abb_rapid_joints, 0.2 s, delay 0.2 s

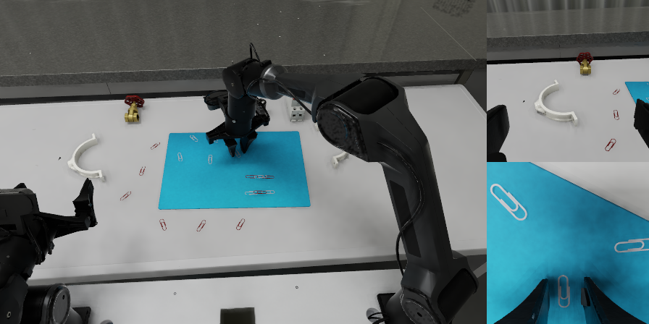R joints 35 129 -100 0 60 14, 384 -10 15, 4 4 -100, 40 -92 -2, 23. L joints -1 0 0 -1 13 0, 181 295 150, 98 4 -19, 3 -100 -4, 100. Camera -148 -5 596, 64 -2 -76, -4 -100 0
T_ROB_R: MoveAbsJ [35.3,129.2,-100.3,-0.1,60.3,13.9], vmax, fine, tool0;
T_ROB_R: g_MoveTo 22.8;
T_ROB_L: MoveAbsJ [-0.6,-0.1,0.4,-1.1,13.2,-0.4], vmax, fine, tool0;
T_ROB_L: g_MoveTo 99.8;

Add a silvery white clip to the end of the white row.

T_ROB_R: MoveAbsJ [35.3,129.8,-99.6,-0.1,60.0,13.4], vmax, fine, tool0;
T_ROB_R: g_MoveTo 0.0;
